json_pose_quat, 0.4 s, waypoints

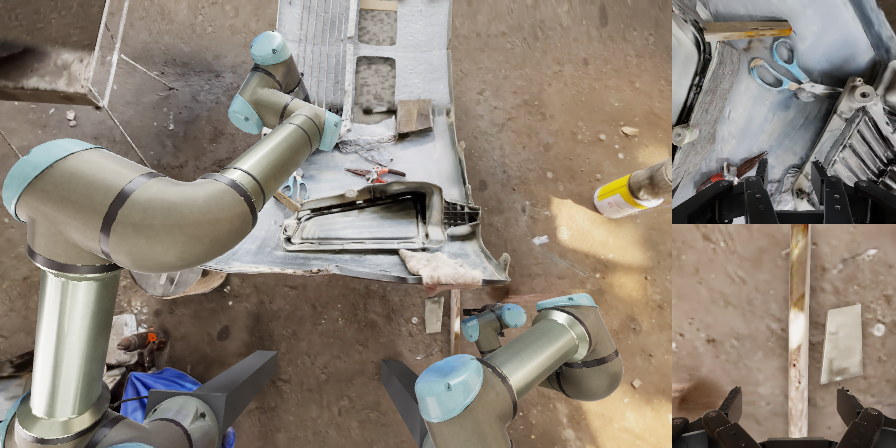R 275 -593 210, -1 0 -100, 0 100 0, 87. L 734 84 786, -11 -22 -97, 72 65 -23, 43. Camera 286 -15 1715, 21 1 -98, 7 -100 0
{"right": {"position": [0.275, -0.593, 0.210], "rotation": [0.003, 0.000, -1.000, -0.002], "gripper": 0.087}, "left": {"position": [0.734, 0.084, 0.786], "rotation": [0.009, -0.399, -0.909, 0.122], "gripper": 0.043}}

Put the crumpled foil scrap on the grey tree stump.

{"right": {"rotation": [0.001, 0.008, -1.000, -0.002], "gripper": 0.088}, "left": {"position": [0.700, -0.079, 0.686], "rotation": [0.115, -0.402, -0.906, 0.062]}}
